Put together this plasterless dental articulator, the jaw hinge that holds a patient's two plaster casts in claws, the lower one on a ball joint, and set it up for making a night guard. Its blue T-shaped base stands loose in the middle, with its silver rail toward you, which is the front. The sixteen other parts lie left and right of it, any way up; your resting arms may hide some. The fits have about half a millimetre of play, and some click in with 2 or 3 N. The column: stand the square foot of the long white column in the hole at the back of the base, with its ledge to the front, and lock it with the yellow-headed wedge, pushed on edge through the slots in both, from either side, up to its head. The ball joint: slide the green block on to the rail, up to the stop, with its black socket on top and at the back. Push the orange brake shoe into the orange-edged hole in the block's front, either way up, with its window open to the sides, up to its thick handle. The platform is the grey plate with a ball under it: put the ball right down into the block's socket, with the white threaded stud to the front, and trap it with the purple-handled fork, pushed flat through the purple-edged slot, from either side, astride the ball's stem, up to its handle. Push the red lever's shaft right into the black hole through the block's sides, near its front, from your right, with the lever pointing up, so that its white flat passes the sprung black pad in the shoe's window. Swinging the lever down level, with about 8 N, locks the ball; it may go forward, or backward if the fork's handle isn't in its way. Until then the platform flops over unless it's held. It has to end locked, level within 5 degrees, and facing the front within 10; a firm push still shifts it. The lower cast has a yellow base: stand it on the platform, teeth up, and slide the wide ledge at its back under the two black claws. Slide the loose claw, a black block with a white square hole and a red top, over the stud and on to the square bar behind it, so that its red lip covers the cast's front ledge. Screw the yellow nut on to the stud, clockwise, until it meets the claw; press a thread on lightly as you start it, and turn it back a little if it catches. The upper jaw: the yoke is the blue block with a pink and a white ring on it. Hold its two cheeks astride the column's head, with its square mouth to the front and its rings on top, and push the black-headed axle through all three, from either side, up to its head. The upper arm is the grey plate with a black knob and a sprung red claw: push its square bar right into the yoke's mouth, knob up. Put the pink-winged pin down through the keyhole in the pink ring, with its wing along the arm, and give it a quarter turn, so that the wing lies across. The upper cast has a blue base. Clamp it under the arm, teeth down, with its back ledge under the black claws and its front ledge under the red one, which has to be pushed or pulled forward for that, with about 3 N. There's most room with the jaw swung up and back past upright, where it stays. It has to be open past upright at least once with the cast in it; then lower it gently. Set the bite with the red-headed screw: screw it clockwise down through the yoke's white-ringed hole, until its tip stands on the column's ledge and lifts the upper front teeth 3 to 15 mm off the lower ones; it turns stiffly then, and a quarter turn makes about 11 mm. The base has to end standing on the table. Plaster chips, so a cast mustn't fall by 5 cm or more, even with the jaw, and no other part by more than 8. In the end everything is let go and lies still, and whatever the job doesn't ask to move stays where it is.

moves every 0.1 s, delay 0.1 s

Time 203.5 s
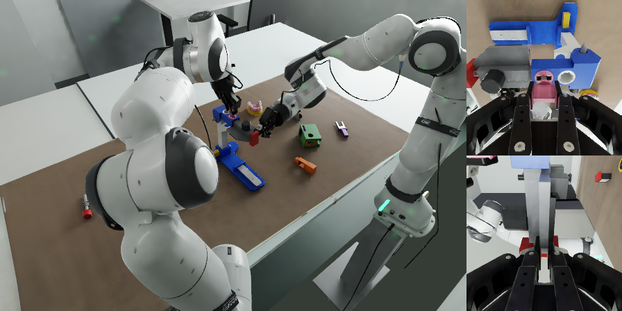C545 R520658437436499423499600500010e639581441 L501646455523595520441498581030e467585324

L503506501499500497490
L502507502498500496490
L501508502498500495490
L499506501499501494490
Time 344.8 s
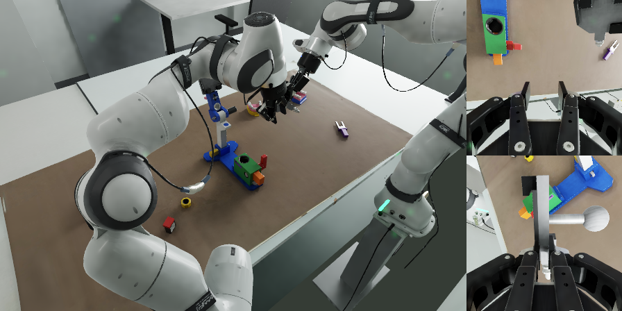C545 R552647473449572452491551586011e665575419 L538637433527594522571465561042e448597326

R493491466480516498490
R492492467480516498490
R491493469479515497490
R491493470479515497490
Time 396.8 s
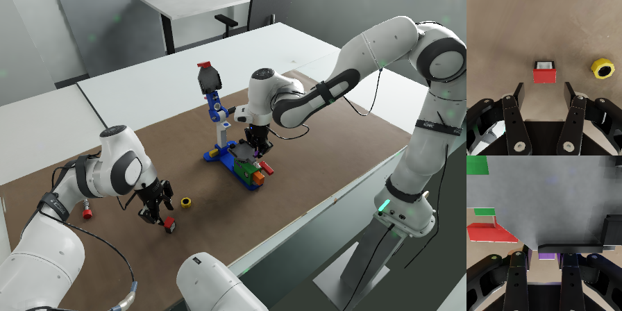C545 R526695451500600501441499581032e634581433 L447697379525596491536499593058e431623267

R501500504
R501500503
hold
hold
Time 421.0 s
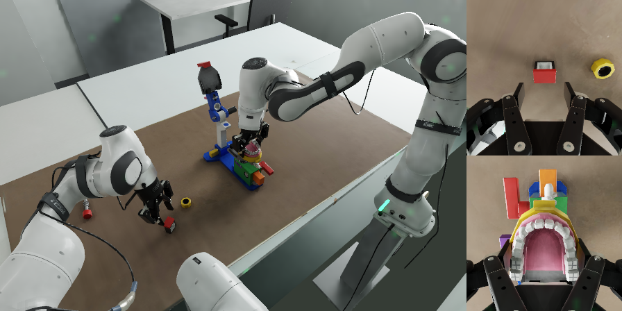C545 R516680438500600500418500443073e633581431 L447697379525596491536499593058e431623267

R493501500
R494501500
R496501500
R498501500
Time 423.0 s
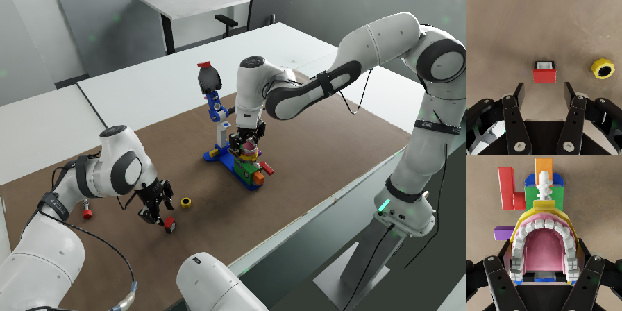C545 R513680440498600500419499442073e631582432 L447697379525596491536499593058e431623267

R496504504
R497504503
R498504503
R498504503
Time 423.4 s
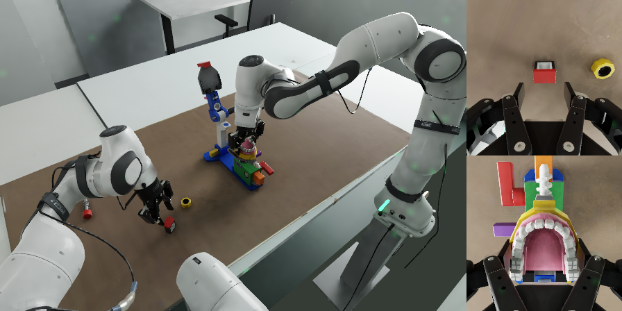C545 R512680441498600500419499442073e630582433 L447697379525596491536499593058e431623267

R499504503
R498504503
R498504504
R497504504
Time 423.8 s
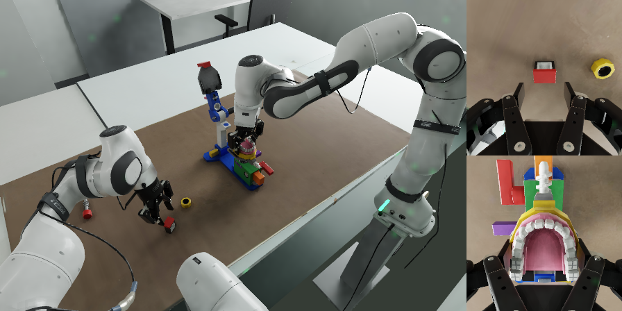C545 R512680441498600500419499442073e630583433 L447697379525596491536499593058e431623267

R497504505
R497504505
R497504505
R497504505
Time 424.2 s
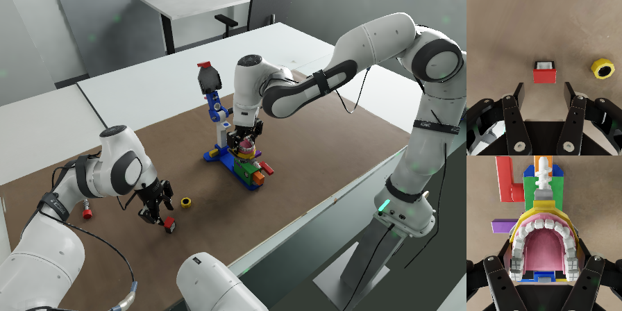C545 R511680442498600500419499442073e629583434 L447697379525596491536499593058e431623267

R497504505
R498504504
R498503504
R498504504
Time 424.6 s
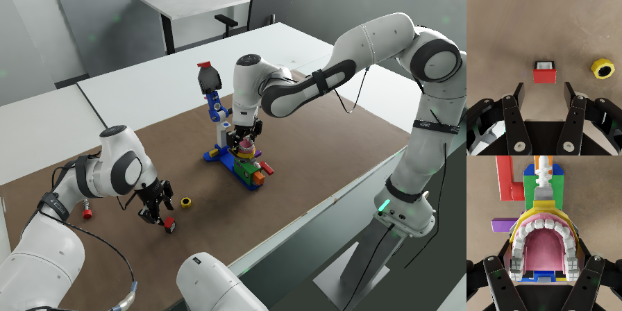C545 R511680442498600500419499442073e629583434 L447697379525596491536499593058e431623267

R498504504
R498504504
R498503504
R498503504
R498502502
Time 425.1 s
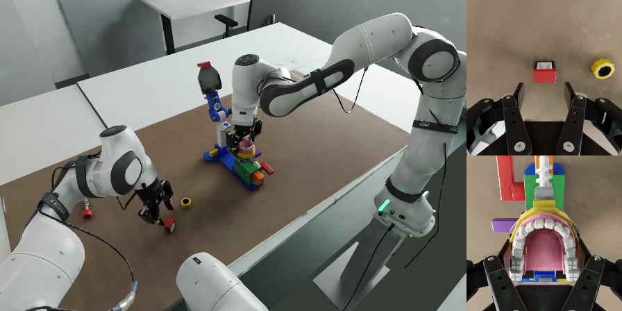C545 R511680443500600499419499442073e628584435 L447697379525596491536499593058e431623267

hold
hold
hold
hold
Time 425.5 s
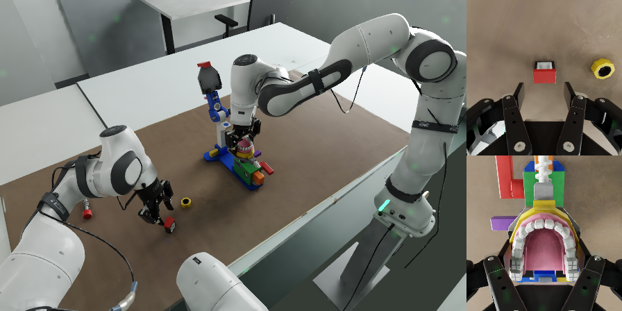C545 R510681444500600499419500442073e627584436 L447697379525596491536499593058e431623267

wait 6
L502508500
L504515499
L503515499
L502517499
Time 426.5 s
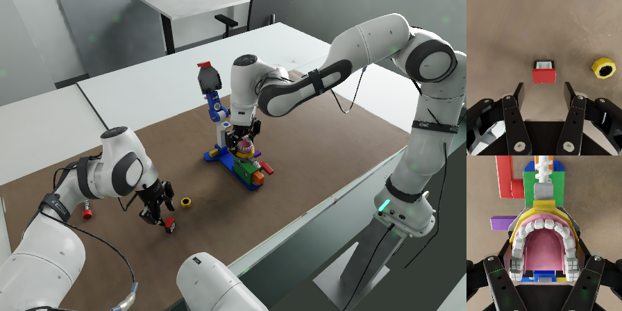C545 R510681444500600500419500442073e627584436 L448698379526596491536499593058e430623267

L501516500
L500516500
L500513500
L500512500
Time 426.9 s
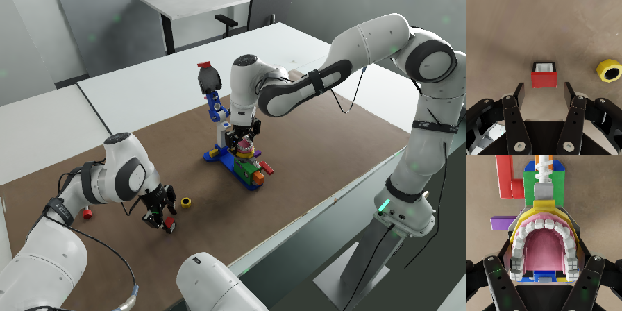C545 R510681444500600500419500442073e627584436 L449703379526596491536499593058e430624267

L500511500
L499509501
L499510501
L499511501
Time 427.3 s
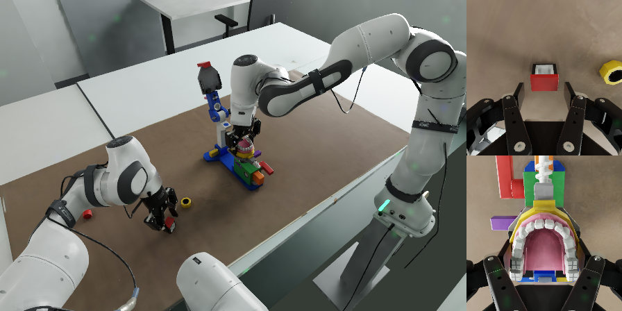C545 R510681444500600500419500442073e627584435 L450705378526596491536499593058e430624266

L499510501
L499508501
L498505501
L497503502
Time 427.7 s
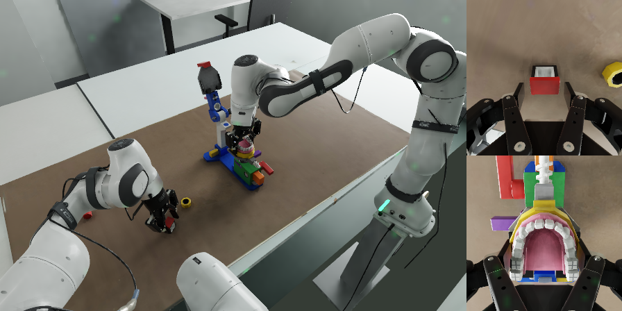C545 R510681443500600500419500442073e627584435 L451707378527596491536499593058e430625266

L497503502
L498502502
L499502501
hold
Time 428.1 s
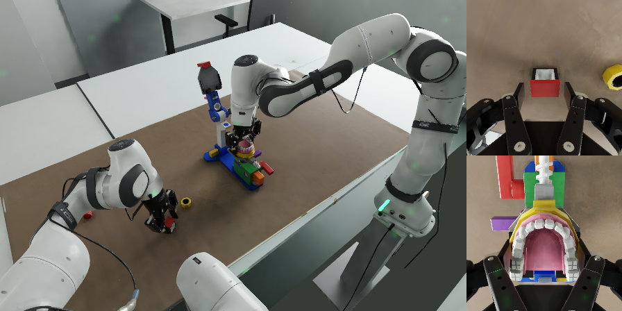C545 R510681443500600500419500442073e627584435 L450707378525596491536499593058e430625266

hold
hold
hold
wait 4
L500500500500499500460
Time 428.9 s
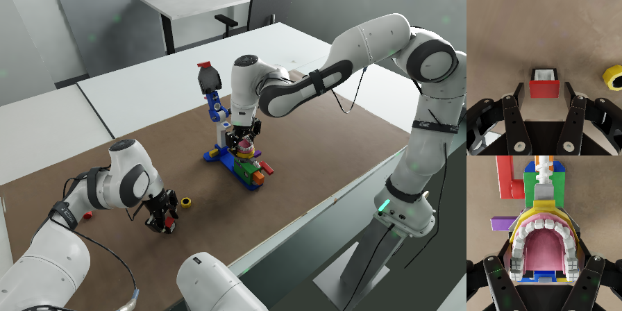C545 R510681443500600500419500442073e627584435 L450708378525596491536499593058e429625267

L500499500500499500460
L500499501500500500460
L500499500500500500460
L500500500500500500463
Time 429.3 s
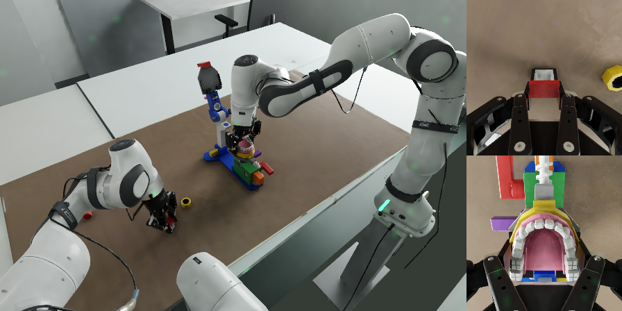C545 R510681443500600500419500442073e627584435 L450708379525596491535499594037e429625267

L500500500500500500463
L500500500500500500463
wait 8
R500500500500501500515 L500495500
R500500500500501500515 L500490500
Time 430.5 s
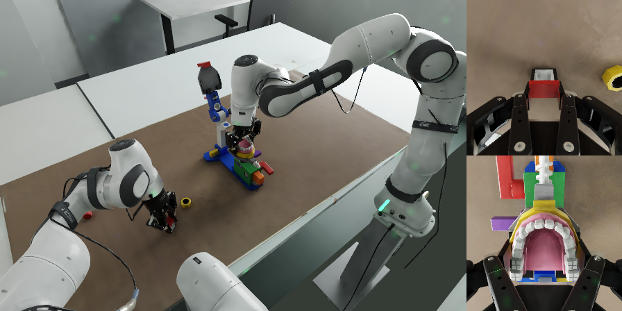C545 R510681443500600500419500442073e627584435 L450708379525596491535499594036e429625267

R500500500500501500515 L500477500
R500500500500500500512 L500465500
L508456498499502499490
L517452496499505498490
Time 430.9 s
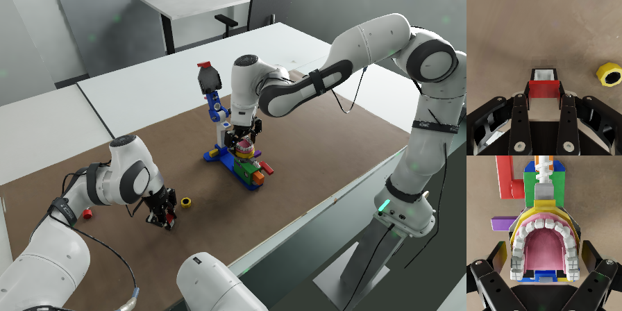C545 R510681444500600500418500442087e627584435 L450705380523597492536499593036e430624267

L519460495499505497490
L529467496499507497490
L537473496498508497490
L545475497498509497490
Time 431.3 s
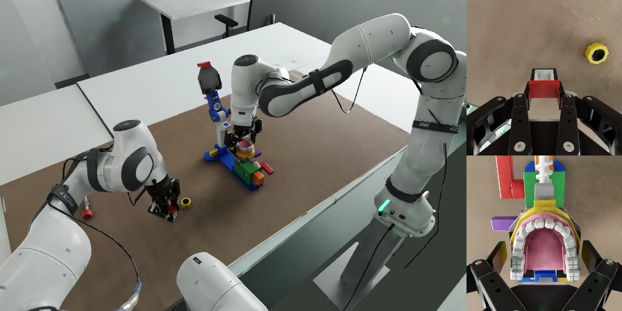C545 R510681444500600500418500442087e627584435 L455692380522597492540499592036e431622267

L538482496498508497490
R500495499 L541485496498507497490
R500490499 L544487496498507497490
R500485499 L550486496498507497490
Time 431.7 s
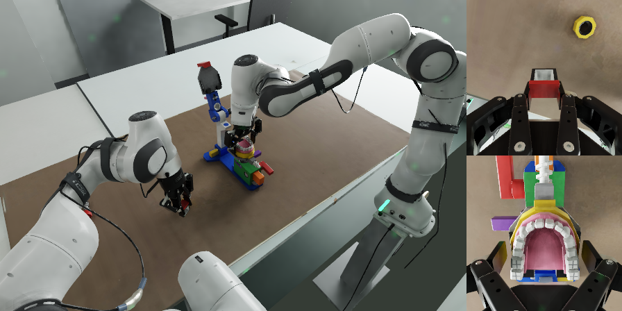C545 R510681444500600500418500442087e628584435 L465687381521597490547498588036e430621271

R500486499 L540489496498505498490
R498480499 L541490497498505498490
R497475499 L544490498497506498490
R496469499 L550490499497506497490
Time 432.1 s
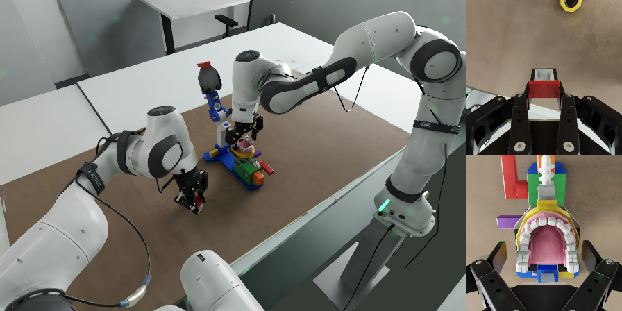C545 R511676444500600501418500443087e629583434 L476685381521597489552498585036e428620275

R496475499 L540492499498505498490
R498475501499501501500 L541494501498505499490
R499475503500503501500 L543494502497505499490
R501473505500504501500 L548494503497505499490
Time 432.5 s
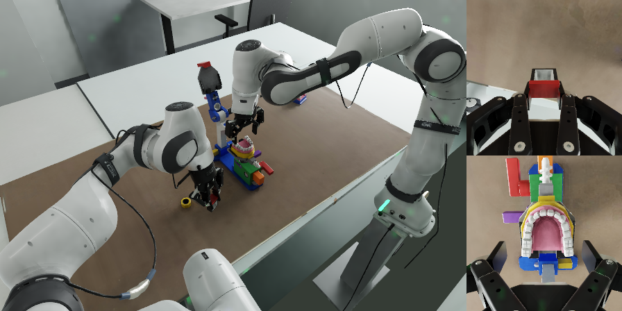C545 R511669444499600501417500444087e631582433 L488683383522597488557497582036e427619281

R500478505500504501500 L537496502497504500490
R502481507500509502500 L538497503497505501490
R503485510500513502500 L540497505497505501490
R505486512500516502500 L546496507497506501490
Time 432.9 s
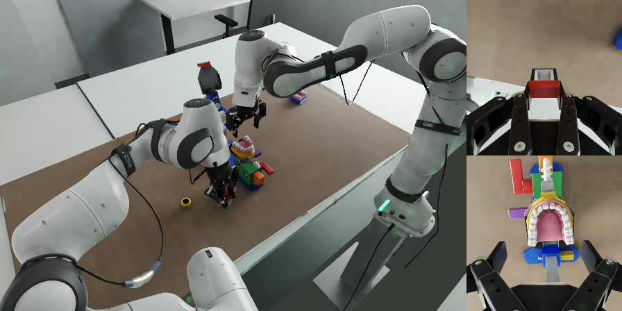C545 R512663444498600502415499447087e633581431 L498682384522597487561496579036e426618288

R505490510500513502500 L535496505496504502490
R507491512501513502500 L536496509496505502490
R510492514501515502500 L537495513496505502490
R512491516501517503500 L542495517497506501490
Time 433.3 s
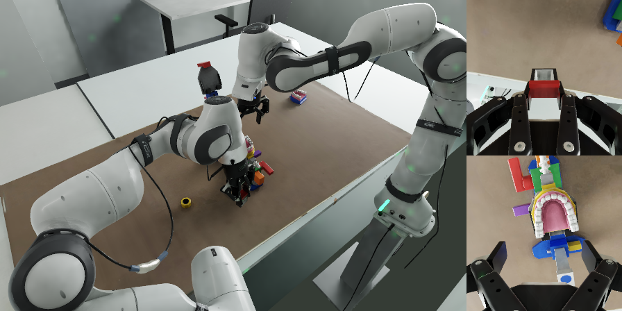C545 R514659448496600503408498460087e635580430 L511681386522597486566496575036e428613298

R510493513501513503500 L532497513497504501490
R511493515501514503500 L532499517496505501490
R511494517501515504500 L533499521496506501490
R512495520501517505500 L537499526496507500490
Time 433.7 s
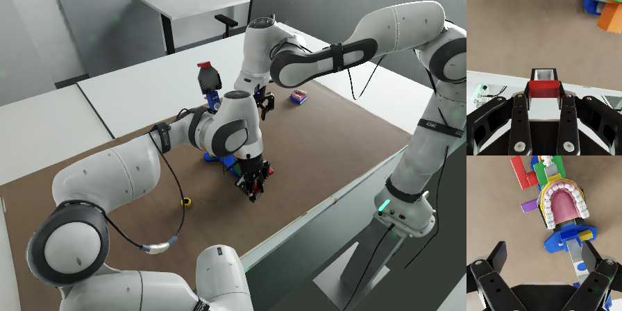C545 R517656452496600504403497474087e639579429 L521681390521597485570496571036e431609309

R509497516501513504500 L528499522497506501490
R511497518501514504500 L522499529497508501490
R513497520501515505500 L517499536497509501490
R514497524501517506500 L514498543497511500490
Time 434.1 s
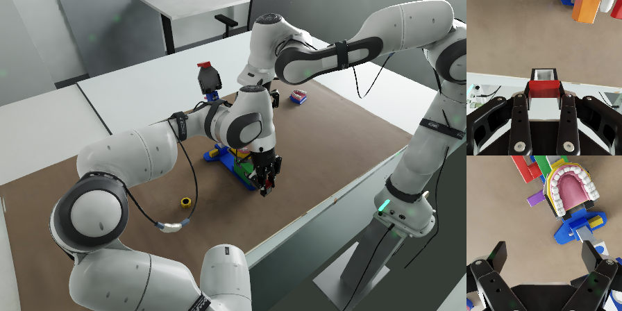C545 R521655457494600506401495488087e643578427 L530681396520596482574497567036e437605321

R520497531501520506500 L506498546498510500490
R524498536501523507500 L498497546498509500490
R520498528501518506500 L494495533498507501490
R521500529501518506500 L490494524498505501490
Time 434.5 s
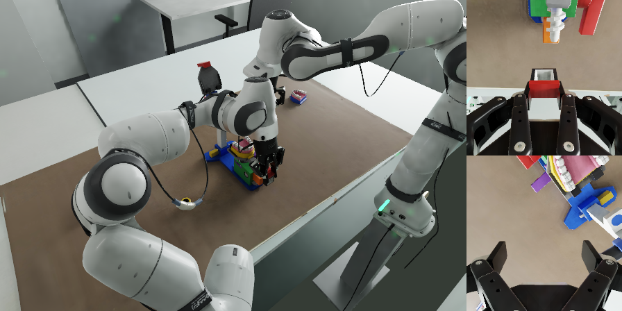C545 R527654466491599508401490508087e647576424 L533683409519596480579497561036e443604332

R520501528501518506500 L489493517498503501490
R519502528501517506500 L489494513498503501490
R517502526501515505500 L491494508498503501490
R514502521501513505500 L494494504498503501490
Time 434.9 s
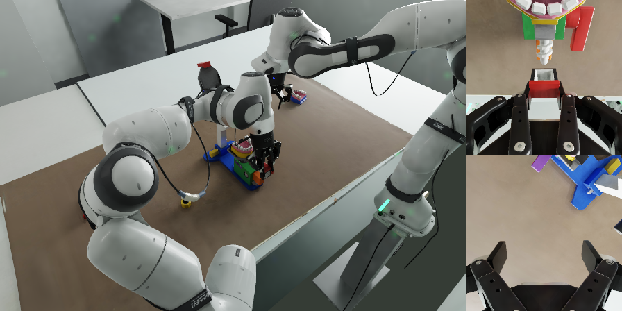C545 R534655474488599510404486525087e652576421 L530683415519596480580497560036e445604335

R510501517501510504500 L497494501498502501490
R507501514501508504500 L498494500498502501490
R505500511500507504500 L498495499498502501490
R504500510500506504500 L498495500499502502490
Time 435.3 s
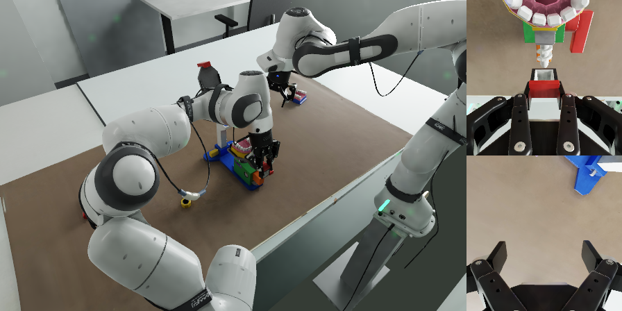C545 R538655479487598512408484534087e654575420 L530682415519596479580497559036e445604335

R504499510500506503500 L498497501
R504499510501505503500 L498498500
R503499510501505503500
R501499508501504503500
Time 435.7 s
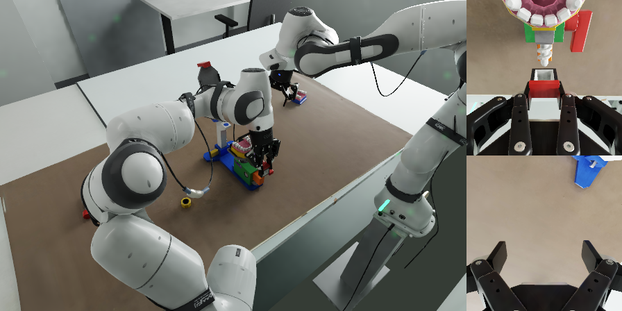C545 R540656482486598512410483539087e655575419 L529681416517596478581499558036e448601335

R500499505501503502500
R498499503
R497498502
R497498502
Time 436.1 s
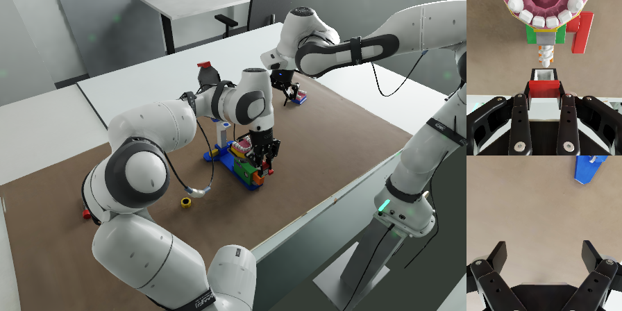C545 R541656483486598513411482541087e655575419 L529681416516596478581500558036e449600334

R497498502 L502500499
R498499502 L502500499
L502500499
L502500499
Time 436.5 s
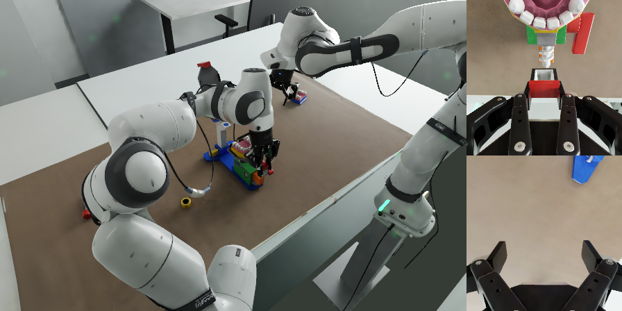C545 R540656483485598513411481542087e655575419 L529681416516596478581500558036e449600335

L502500499
hold
hold
R509502512500506502500
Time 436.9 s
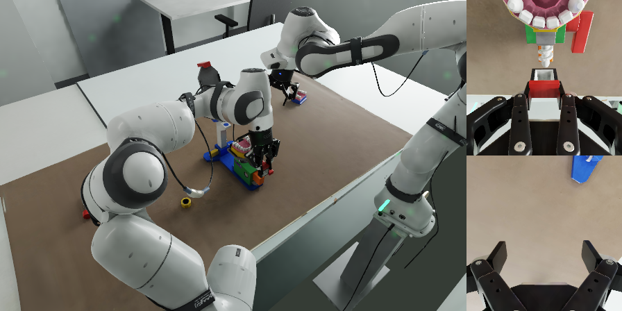C545 R540656483485598513411480542087e656575419 L529681416517596478581499558036e448601335

R517504524499512504500
R522506530499514504500
R526507534498516505500
R526508534498517506500
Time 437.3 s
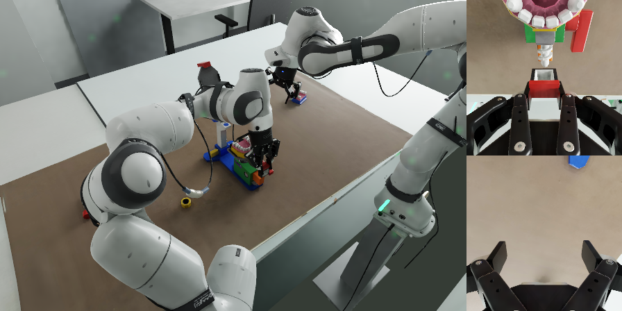C545 R543656489483597515416478550087e657575418 L529681416518596478581498558036e448601335

R524508532498517506500
R525509532498517506500
R525510532498517506500
R524510531498517505500
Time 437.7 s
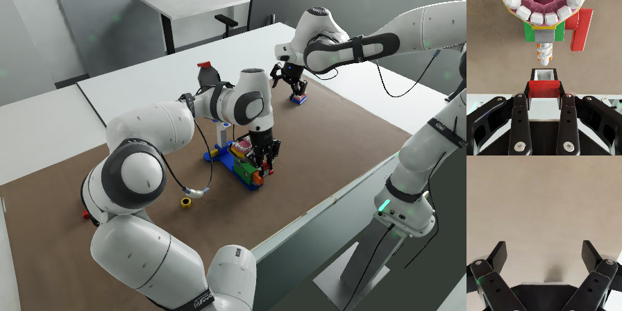C545 R552659500481597517428474564087e658575418 L530681415518596478582498558036e448601335

R524510532498517506500
R523511533497517506500
R522511532497516506500 L498500501
R523512533497517506500 L498500501
